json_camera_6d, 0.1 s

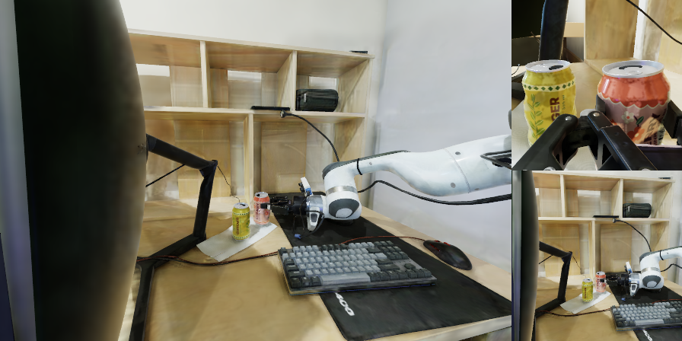R 33 132 667, -99 -3 17, 17 -14 98, 55. Camera 338, 0 -99 -16
{"arm": {"position": [0.033, 0.132, 0.667], "rotation": [0.002, -0.990, -0.141, 0.170, -0.139, 0.976], "gripper": 0.055}}

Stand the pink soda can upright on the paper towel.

{"arm": {"position": [0.013, 0.143, 0.647], "rotation": [-0.051, -0.990, -0.133, 0.104, -0.138, 0.985], "gripper": 0.015}}
